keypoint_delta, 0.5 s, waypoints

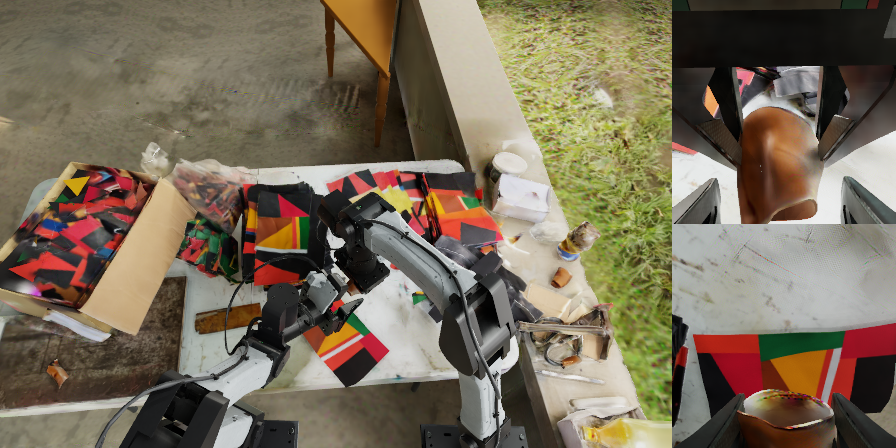R 52 827 412, 3 100 1, 60 -1 -80, 41. L 26 834 393, 77 26 58, 60 -1 -80, 59. Camera 970, 0 83 56, 100 0 0

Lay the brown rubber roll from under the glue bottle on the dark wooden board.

R500500500503501496497501504 L500501500490499515510498487
